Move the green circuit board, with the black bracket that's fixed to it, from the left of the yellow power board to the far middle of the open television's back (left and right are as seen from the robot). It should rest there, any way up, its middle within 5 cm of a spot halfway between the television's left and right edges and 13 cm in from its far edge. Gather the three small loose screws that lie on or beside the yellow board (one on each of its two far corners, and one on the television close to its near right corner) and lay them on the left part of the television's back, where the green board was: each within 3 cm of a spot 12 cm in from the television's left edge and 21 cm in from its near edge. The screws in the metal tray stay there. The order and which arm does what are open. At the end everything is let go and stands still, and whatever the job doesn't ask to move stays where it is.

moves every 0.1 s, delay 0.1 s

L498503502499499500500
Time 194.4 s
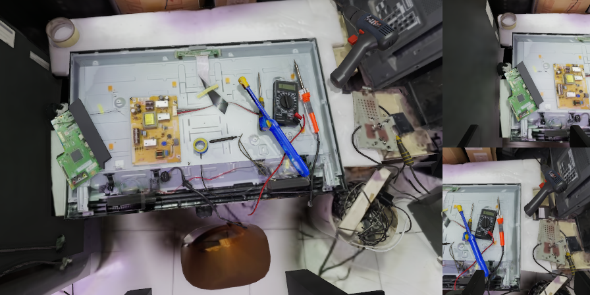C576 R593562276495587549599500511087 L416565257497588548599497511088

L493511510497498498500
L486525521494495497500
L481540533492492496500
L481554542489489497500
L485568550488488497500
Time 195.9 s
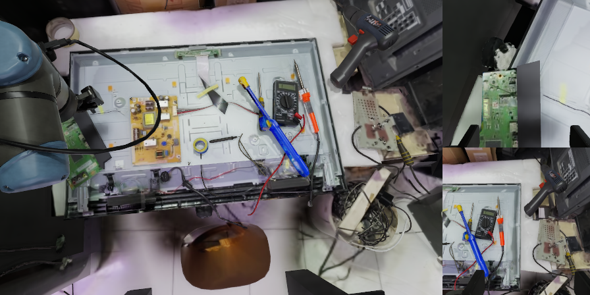C576 R593562276495587549599500511087 L422646301477597511584514552088

L502505501
hold
hold
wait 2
L498502500498500495460
L496505501497500491460
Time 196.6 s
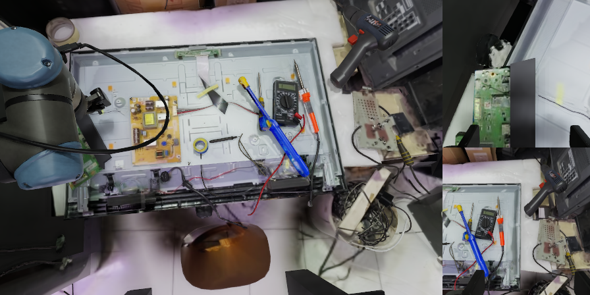C576 R593562276495587549599500511087 L423649302476596511584515553087

L494508502496500486460
L494510503496500486472
L494511503496500487486
L495512503497500489500
L496512502498500492500
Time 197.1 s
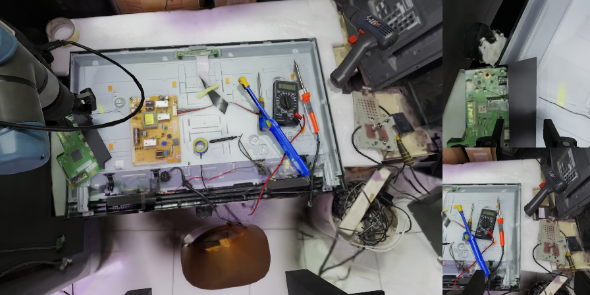C576 R593562276495587549599500511087 L421652302493600505585503552043

L497512502499500494500
L498511501499500497500
L499511501
L499509501
L499508501
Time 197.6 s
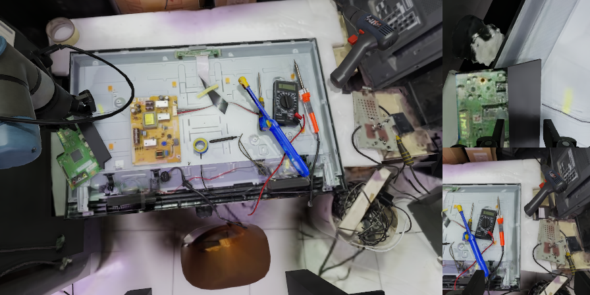C576 R593562276495587549599500511087 L420658303502600503585497552042

L500506500
L500504500
L500502500500500500460
L500501500500499500460
L500501500500499500461
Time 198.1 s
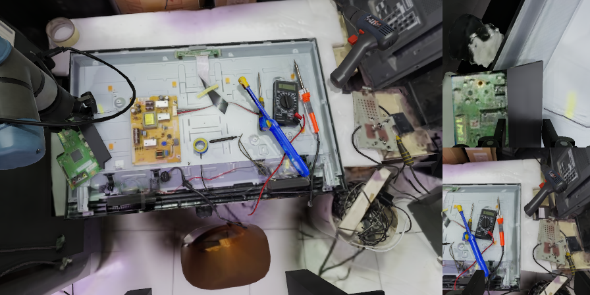C576 R593562276495587549599500511087 L420660303502600503585497552037

L500501500500500500467
L500501500500500500467
L500500500500500500467
L500492499
L500484499
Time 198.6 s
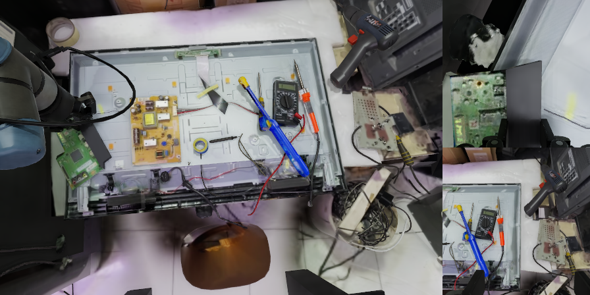C576 R593562276495587549599500511087 L420660303501600503585497553034

L505472503500503500490
L511466507500505500490
L524466513499507500490
L532470517499506500490
L524482514499504500490
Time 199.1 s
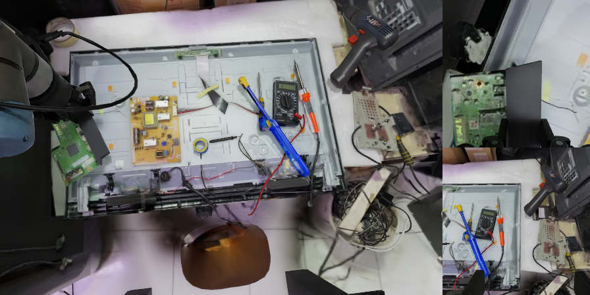C576 R593562276495587549599500511087 L426649305502600502588498548034

L510493506
hold
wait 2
L503499505
L515498519500502500490
L533498537500504500490
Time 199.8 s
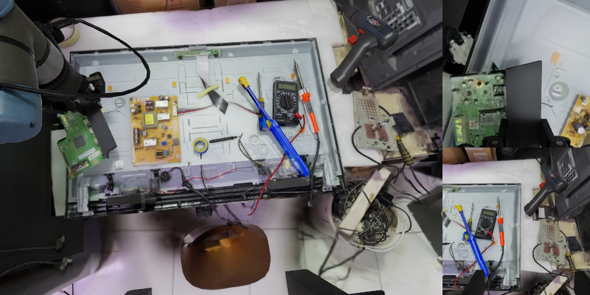C576 R593562276495587549599500511087 L431645309502600501589498545034

L554499553499505500490
L573502560499506500490
L590505563499507500490
L602508558499508500490
L608511550498507501490
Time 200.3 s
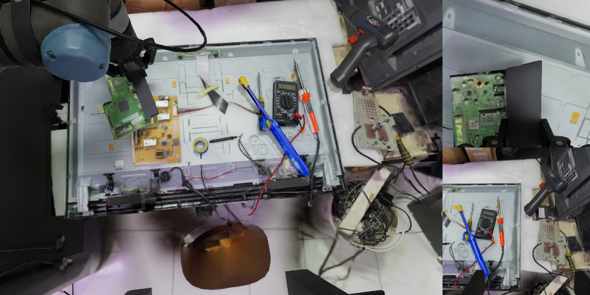C576 R593562276495587549599500511087 L459646333502600500593499537034

L607513537498507501490
L598515526499506501490
L578513515499505500490
L551509507
L523504502
